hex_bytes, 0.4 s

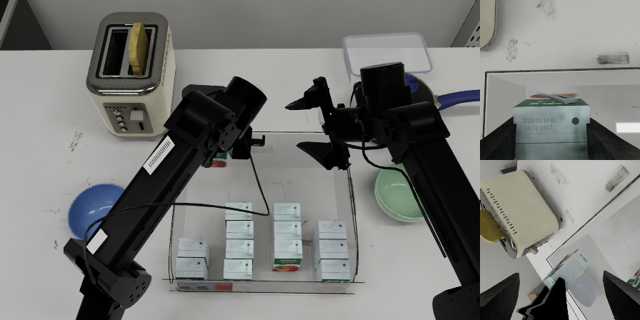R 94 682 463, -72 58 38, 32 77 -55, 74. L -58 719 450, -8 88 47, 100 10 -1, 50. Camera 898, -1 87 50, 100 1 0

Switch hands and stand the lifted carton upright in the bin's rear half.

5C796481166B7D86F126F722828A648056F780D8F3
